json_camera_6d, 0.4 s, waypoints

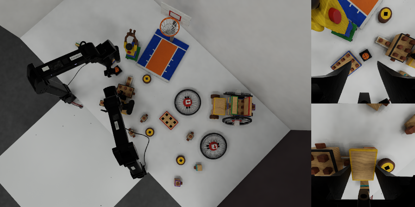R -207 20 1202, -2 10 100, -28 96 -10, 63. L -234 -214 1151, 23 6 97, 15 98 -10, 69. Camera 1233, 0 -11 -99
{"right": {"position": [-0.207, 0.020, 1.202], "rotation": [0.961, 0.277, -0.011, -0.277, 0.956, -0.098], "gripper": 0.063}, "left": {"position": [-0.234, -0.214, 1.151], "rotation": [0.961, -0.169, -0.218, 0.152, 0.984, -0.096], "gripper": 0.069}}

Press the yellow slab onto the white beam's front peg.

{"right": {"position": [-0.208, 0.021, 1.208], "rotation": [0.961, 0.277, -0.014, -0.277, 0.955, -0.108], "gripper": 0.022}, "left": {"position": [-0.234, -0.214, 1.151], "rotation": [0.961, -0.169, -0.217, 0.152, 0.984, -0.096], "gripper": 0.068}}
